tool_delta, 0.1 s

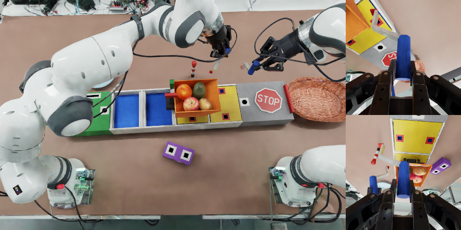R 304 674 447, -55 83 0, 10 7 -99, 22. L 204 697 526, 49 87 3, 40 -26 88, 22. Camera 1036, -2 94 34, 100 2 0

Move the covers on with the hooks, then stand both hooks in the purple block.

R499462487500499503478 L512472488505506517479
